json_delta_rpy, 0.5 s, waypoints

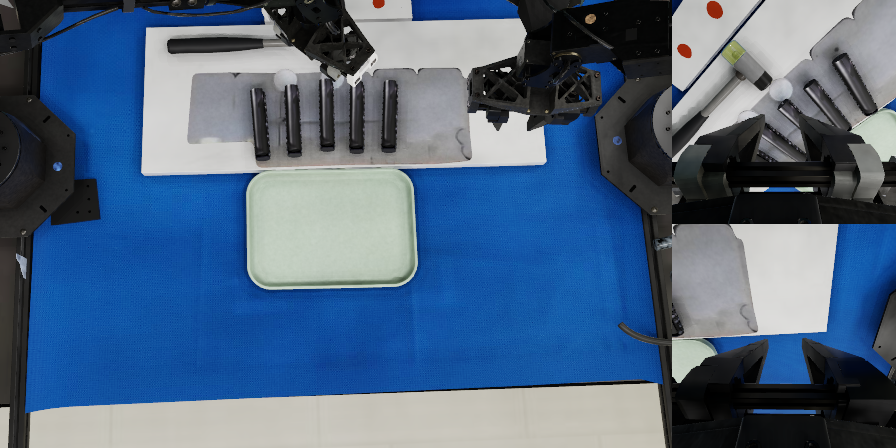R 21 -236 97, -4 0 -100, -7 -100 1, 36. L 114 11 94, 2 -11 -99, -68 -73 7, 35. Camera -268 10 925, 19 -1 -98, -4 -100 0

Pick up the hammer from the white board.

{"right": {"position": {"x": 0.1, "y": 0.1, "z": 0.1}}, "left": {"position": {"x": 32.3, "y": 34.5, "z": 3.7}, "rotation": {"roll": -3.3, "pitch": -2.5, "yaw": -19.6}, "grip": 0.57}}
